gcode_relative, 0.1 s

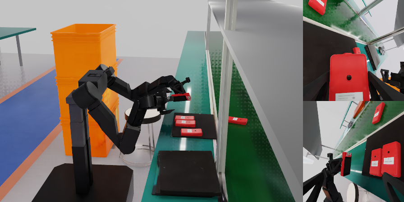R 578 -89 176, 72 67 -19, 17 -43 -89, 100. L 657 143 132, 52 -79 -32, -32 -53 79, 60. Base. Camera 587 -1813 803, -7 94 -34, 100 7 0

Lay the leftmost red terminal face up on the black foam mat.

T1 G91 G1 X-7.1 Y15.8 Z4.6 A5.7 B0.9 C2.5 S98.6
T2 G91 G1 X-0.6 Y-10.6 Z8.5 A-3.5 B1.2 C0.5 S20.0
